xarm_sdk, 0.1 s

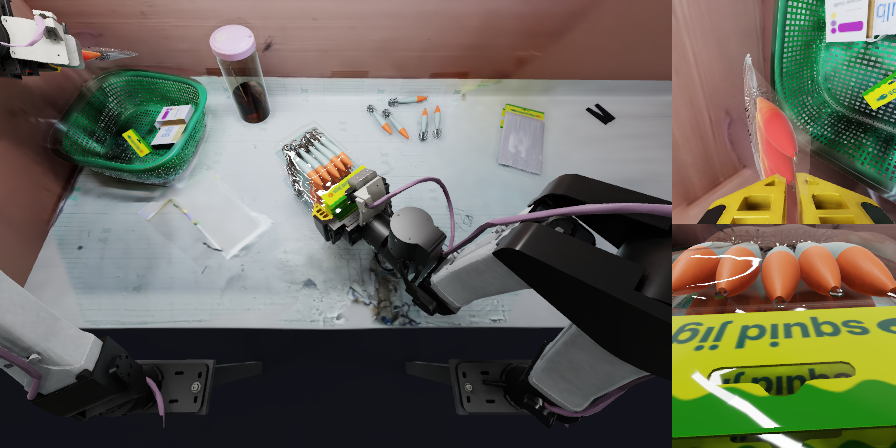R 322 -13 92, 77 63 -15, 63 -77 -1, 90. L 518 484 229, 65 -3 -76, -76 2 -65, 4. Camera 51 -5 554, 42 0 -91, 0 -100 0
right.set_servo_cartesian([321.8, -12.9, 91.7, -177.4, -81.5, 36.7])
right.set_gripper_position(807)
left.set_servo_cartesian([518.4, 483.6, 229.2, -139.3, -0.5, -91.8])
left.set_gripper_position(37)

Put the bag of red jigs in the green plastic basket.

right.set_gripper_position(688)
left.set_servo_cartesian([522.5, 482.4, 212.6, -141.7, -0.5, -90.9])
left.set_gripper_position(0)
